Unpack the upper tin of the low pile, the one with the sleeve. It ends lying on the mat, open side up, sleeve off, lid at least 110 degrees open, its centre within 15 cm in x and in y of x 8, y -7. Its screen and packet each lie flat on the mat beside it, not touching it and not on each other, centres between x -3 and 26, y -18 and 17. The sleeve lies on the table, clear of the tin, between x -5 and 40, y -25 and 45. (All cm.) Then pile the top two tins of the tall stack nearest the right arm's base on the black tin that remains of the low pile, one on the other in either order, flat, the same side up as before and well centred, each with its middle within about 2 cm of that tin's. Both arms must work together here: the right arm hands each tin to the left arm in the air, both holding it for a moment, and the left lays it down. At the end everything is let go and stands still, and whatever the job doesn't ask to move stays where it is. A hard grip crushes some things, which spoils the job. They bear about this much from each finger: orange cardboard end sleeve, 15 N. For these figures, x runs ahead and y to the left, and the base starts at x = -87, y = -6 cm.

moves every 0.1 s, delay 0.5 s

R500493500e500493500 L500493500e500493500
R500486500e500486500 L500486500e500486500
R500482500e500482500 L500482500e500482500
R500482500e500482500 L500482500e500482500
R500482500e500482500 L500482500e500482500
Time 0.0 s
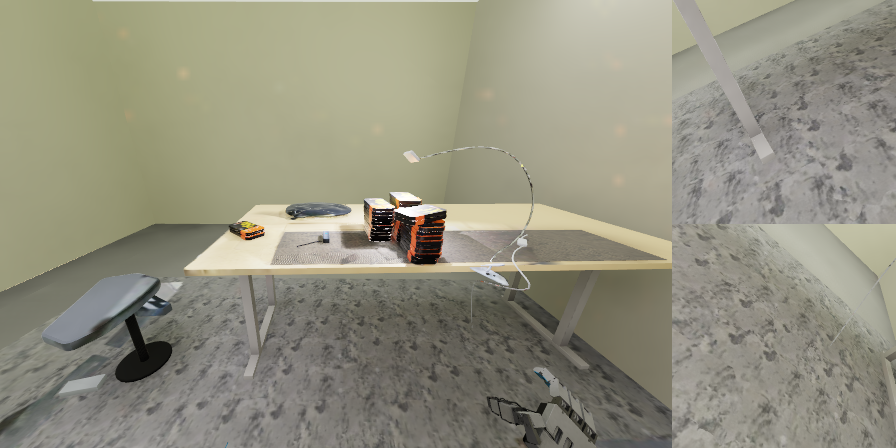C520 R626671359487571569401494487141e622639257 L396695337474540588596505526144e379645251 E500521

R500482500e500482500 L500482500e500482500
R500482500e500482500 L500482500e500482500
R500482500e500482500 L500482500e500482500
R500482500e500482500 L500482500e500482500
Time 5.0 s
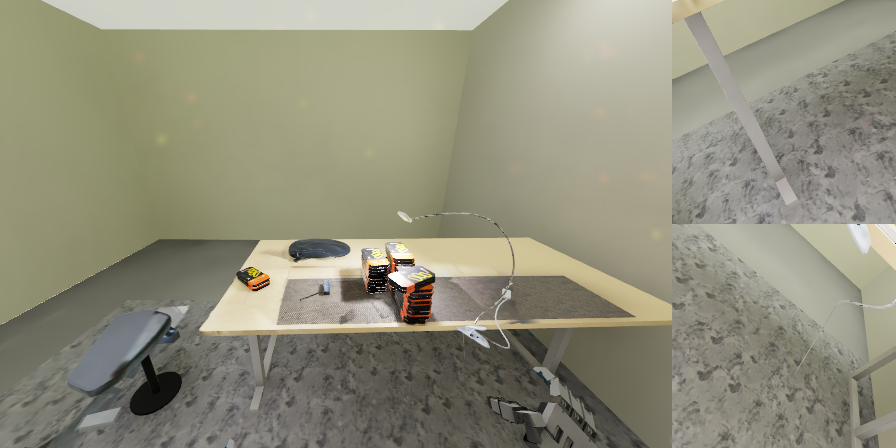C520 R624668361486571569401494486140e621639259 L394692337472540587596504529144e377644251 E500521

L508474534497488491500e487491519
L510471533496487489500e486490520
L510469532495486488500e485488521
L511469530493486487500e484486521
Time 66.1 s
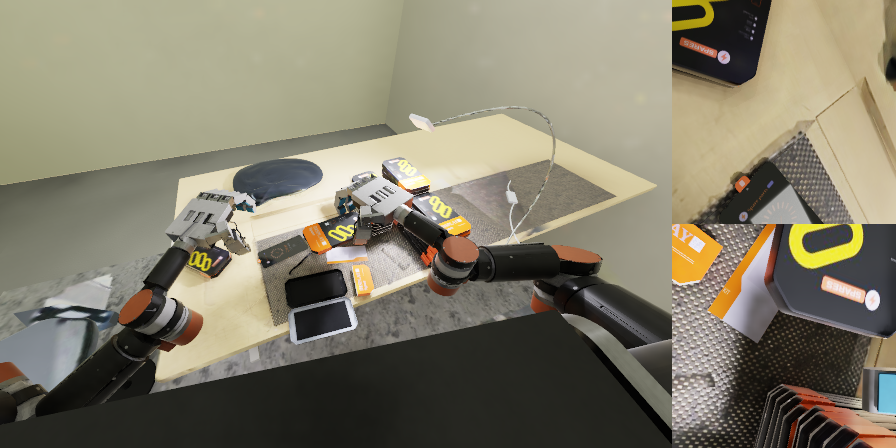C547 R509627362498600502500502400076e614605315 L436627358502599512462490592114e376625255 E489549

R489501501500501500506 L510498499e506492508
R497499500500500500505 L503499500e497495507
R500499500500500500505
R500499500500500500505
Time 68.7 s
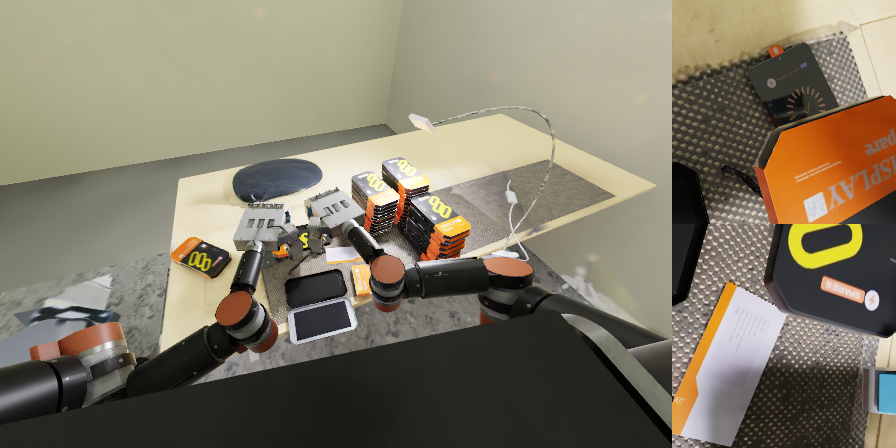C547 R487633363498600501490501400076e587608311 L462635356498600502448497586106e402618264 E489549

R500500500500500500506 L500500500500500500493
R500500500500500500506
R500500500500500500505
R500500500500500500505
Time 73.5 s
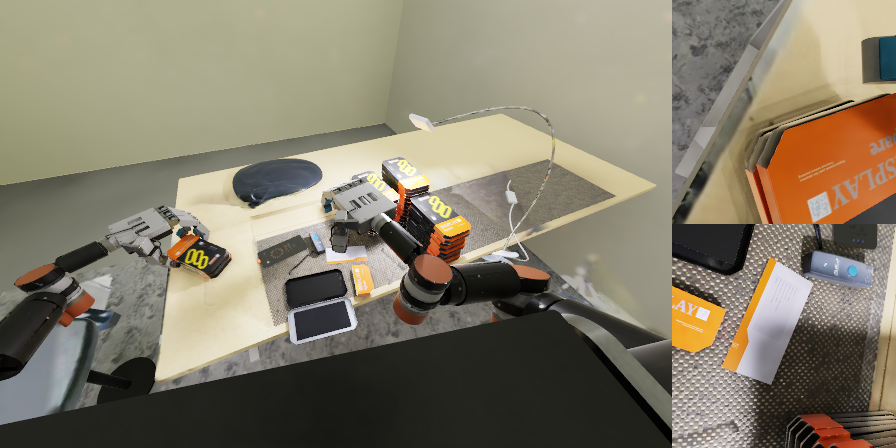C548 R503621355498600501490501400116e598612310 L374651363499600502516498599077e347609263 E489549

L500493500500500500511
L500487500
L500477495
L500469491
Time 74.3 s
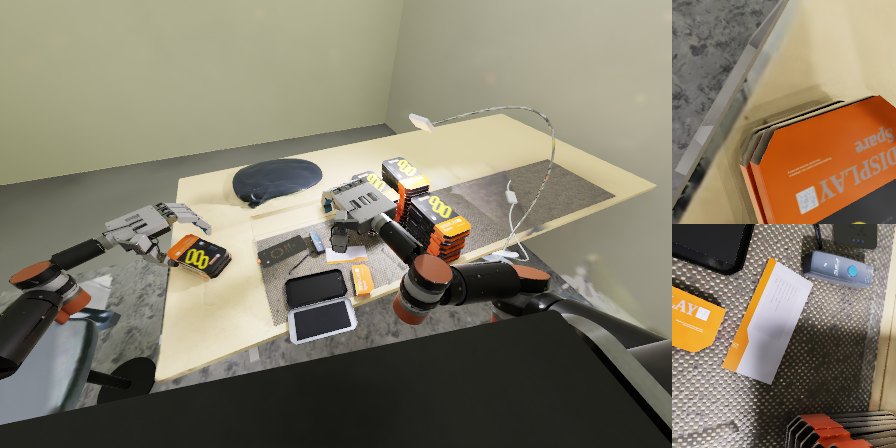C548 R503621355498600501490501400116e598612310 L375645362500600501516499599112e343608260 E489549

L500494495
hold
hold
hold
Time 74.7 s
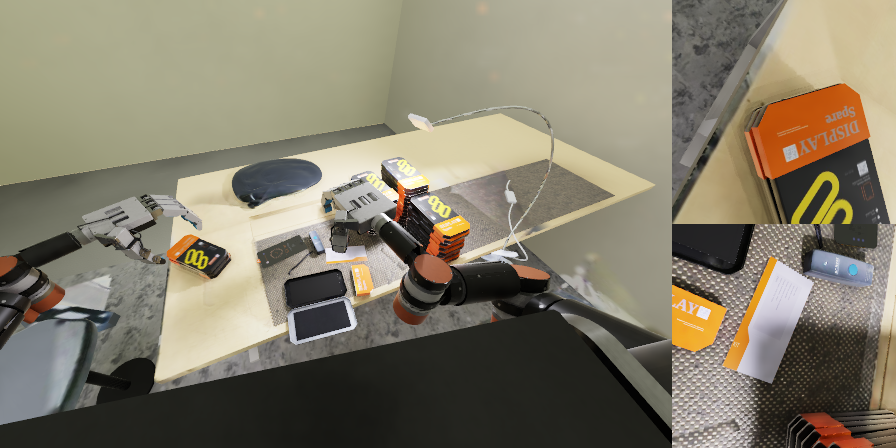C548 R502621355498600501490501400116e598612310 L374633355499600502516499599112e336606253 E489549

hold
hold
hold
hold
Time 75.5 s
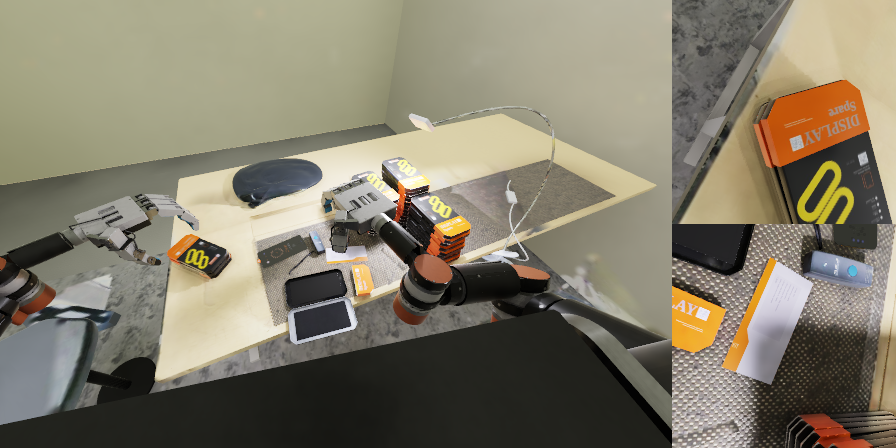C548 R503621355498600501490501400116e598612310 L374632354499600502516499599112e333606251 E489549

hold
hold
hold
hold
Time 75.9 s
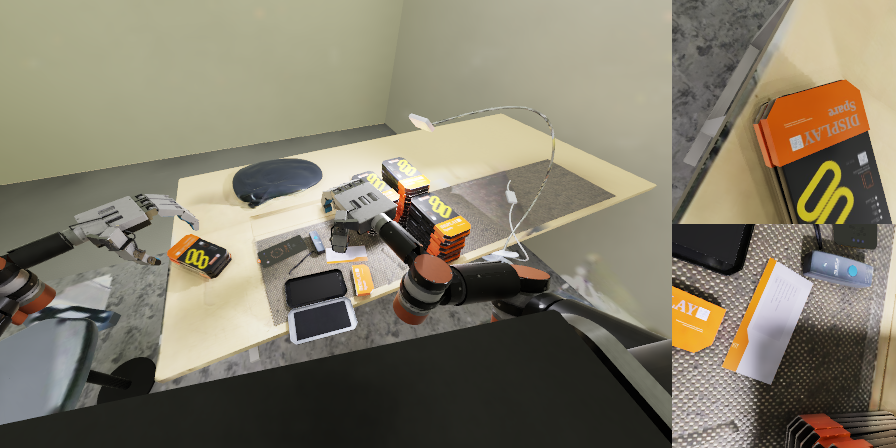C548 R503621355498600501490501400116e598612310 L374632354499600502516499599112e333606251 E489549

done
